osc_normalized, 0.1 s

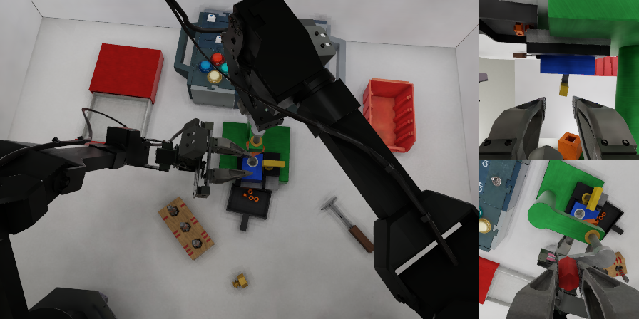R 404 16 271, 0 0 -100, -91 -42 0, 17. L 351 9 98, 5 -97 -26, 100 6 -3, 33. Camera 154 16 774, 29 1 -96, 9 -100 1

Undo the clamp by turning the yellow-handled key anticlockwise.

[0.000, 0.000, 0.000, 0.000, 0.000, 0.000, 1.00, 0.004, 0.000, -0.001, 0.003, -0.002, -0.006, 0.02]
